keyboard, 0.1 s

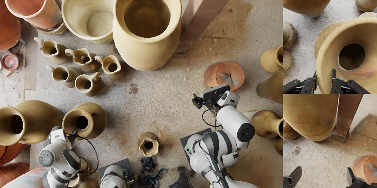R 297 1021 48, -18 87 46, 94 0 35, 89. L -400 1187 -207, 0 100 9, 50 -7 86, 29. Camera 1612, -1 100 4, 100 1 0

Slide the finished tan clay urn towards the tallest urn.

L> r1 w1 x29
